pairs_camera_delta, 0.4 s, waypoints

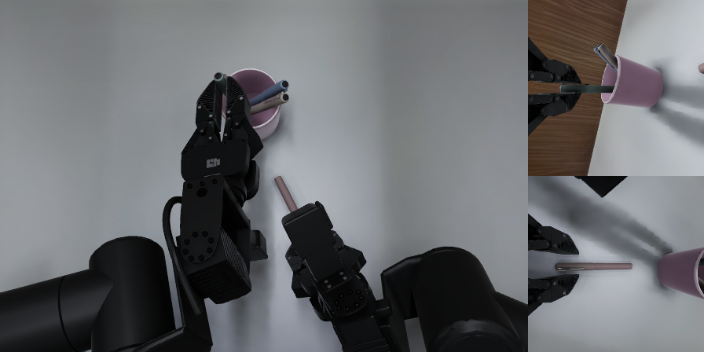R 74 102 667, -14 -22 97, 89 -45 3, 34. L -51 -110 570, -3 -81 58, -97 17 19, 16. Camera 702, -4 -14 -99

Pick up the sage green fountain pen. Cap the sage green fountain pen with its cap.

R: position x=+0 y=+2 z=+5 rotation rx=-0.3 ry=-0.1 rz=+0.1 grip=+1 | L: position x=+3 y=+4 z=+10 rotation rx=-0.2 ry=+0.0 rz=+0.2 grip=-16
